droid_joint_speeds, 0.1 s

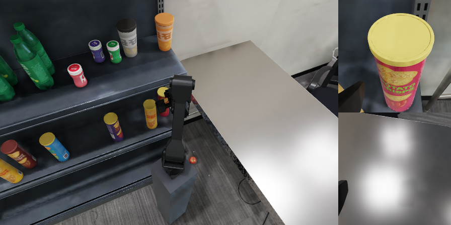R joints 0 71 73 -44 0 0, 354 -251 548, 74 0 -67, 0 -100 0, 86. L joints 46 127 38 49 -25 -19, 238 596 214, 19 79 -58, 97 -23 -1, 73. Camera -209 10 1139, 35 46 -82, 80 -60 0

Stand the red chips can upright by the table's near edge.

[0.00, 0.00, 0.00, 0.00, 0.00, 0.00, 0.00, -0.04, -0.02, -0.05, 0.03, -0.02, -0.01, 0.15]
